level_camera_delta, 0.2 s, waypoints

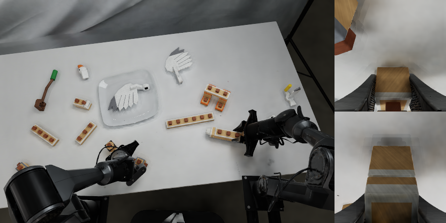R 213 800 242, -46 88 11, -23 0 -97, 31. L -232 822 183, -34 87 37, -73 0 -68, 31. Camera 840, -5 92 40, 100 6 0

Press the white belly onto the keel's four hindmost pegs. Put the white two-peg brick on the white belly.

R480470530505492500469 L500500500500499499469
